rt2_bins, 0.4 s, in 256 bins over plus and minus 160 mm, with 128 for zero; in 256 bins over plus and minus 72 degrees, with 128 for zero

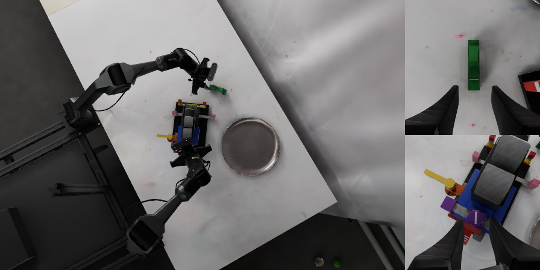R 334 -59 170, 4 55 -83, 100 -8 -1, 30. L 554 165 65, 34 -37 -86, -74 -67 0, 39. Camera 310 -223 1442, 8 14 -99, 88 -48 0

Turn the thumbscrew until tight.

0 128 133 120 128 128 128 178 128 128 128 128 128 128 152
